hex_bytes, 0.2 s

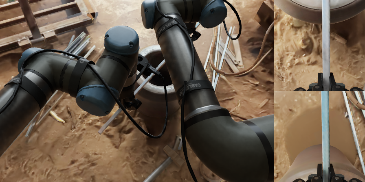R 175 682 610, 3 100 2, 79 -1 -61, 12. L -45 671 326, -2 100 -2, 78 1 -62, 11. Camera 895, 0 87 50, 100 0 0

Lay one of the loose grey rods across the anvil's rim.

8007FF82C800800800FF38037FF824800800800FFF
